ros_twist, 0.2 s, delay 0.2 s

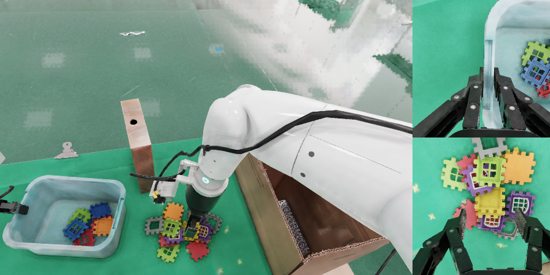R 458 -130 95, 5 11 -99, 93 -37 0, 64. L 566 282 108, 28 -14 -95, -26 -96 7, 13. Camera 222 -55 745, 60 -22 -77, -23 -97 10

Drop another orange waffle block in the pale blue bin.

right_twist: {linear: {x: -0.001, y: 0.001, z: 0.002}, angular: {x: 0.00, y: 0.00, z: 0.00}}
right_gripper: {position: 0.064}
left_twist: {linear: {x: 0.000, y: 0.000, z: 0.000}, angular: {x: 0.00, y: 0.00, z: 0.00}}
left_gripper: {position: 0.003}
